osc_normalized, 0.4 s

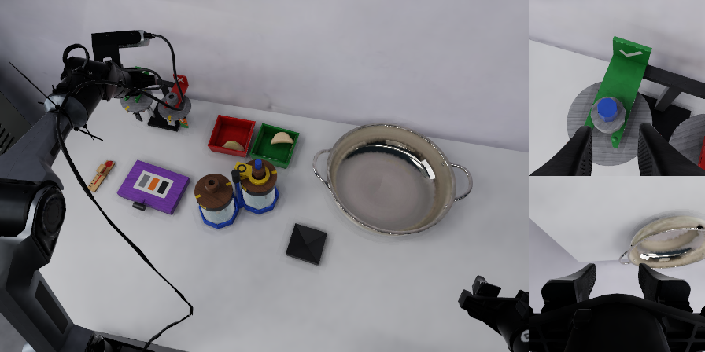R 212 -331 212, 67 -11 -73, 16 99 -1, 54. L 515 389 173, 61 21 -77, 32 -95 -1, 25. Camera 22 -10 796, 47 10 -88, 20 -98 0

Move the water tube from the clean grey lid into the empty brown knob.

[0.000, 0.000, 0.000, 0.000, 0.000, 0.000, -0.09, 0.001, 0.000, 0.002, 0.000, -0.003, 0.000, 0.50]
